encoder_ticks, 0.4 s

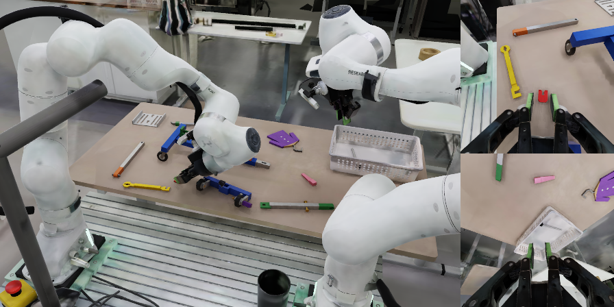R joints 72 -55 -37 -142 -49 95 -77, 386 -339 247, 26 -17 -95, 74 66 9, 21. L joints -55 11 -13 -129 30 95 -155, 246 131 32, 20 74 -64, 96 -27 0, 29. Camera -731 -326 829, 80 24 -55, 29 -96 0
2867,1427,1625,433,1494,3129,1170,21,1422,2169,1905,583,2392,3125,281,29

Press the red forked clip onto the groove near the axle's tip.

2867,1427,1625,433,1493,3129,1170,21,1427,2169,1911,564,2404,3145,277,29
